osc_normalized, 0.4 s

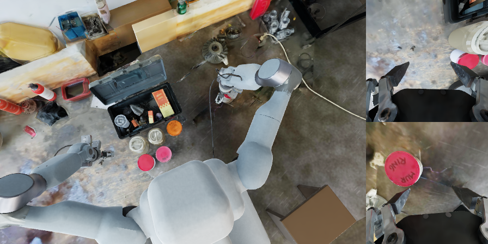R 404 -417 150, 0 1 -100, -64 77 1, 101. L 337 350 236, 0 0 -100, -26 -96 0, 100. Camera 101 -19 1476, 18 -9 -98, -42 -91 0

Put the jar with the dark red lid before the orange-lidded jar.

[0.099, -0.199, -0.023, -0.010, 0.001, 0.067, -1.00, 0.000, 0.000, 0.000, 0.000, 0.000, 0.000, -1.00]
